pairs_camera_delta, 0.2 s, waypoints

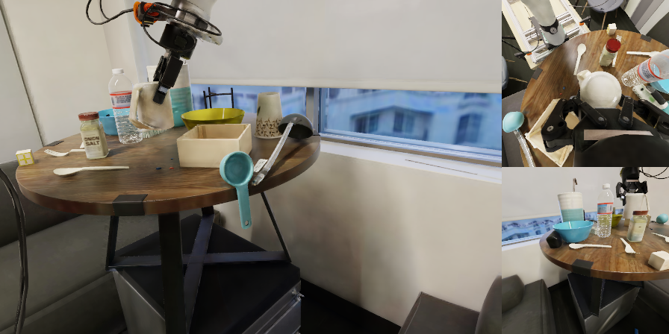R -222 -156 709, -42 90 13, -40 -31 86, 79. Camera 226, -5 -93 -36

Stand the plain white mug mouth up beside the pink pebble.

position x=-6 y=-2 z=-34 rotation rx=+0.7 ry=+14.1 rz=+5.2 grip=-40
